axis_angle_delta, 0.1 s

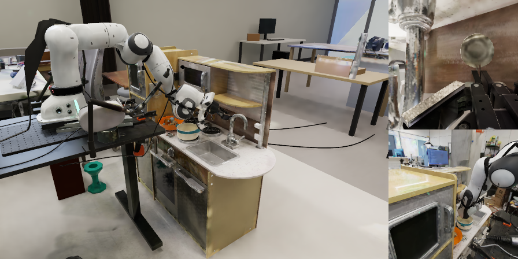R 767 -264 199, 75 -42 -51, 49 87 0, 8. Camera -154 -1280 718, 50 77 -40, 84 -55 0

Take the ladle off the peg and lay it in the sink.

position: -1.2 -0.2 0.0; rotation: 0.53 0.81 -0.26 2.1; gripper: 0.0
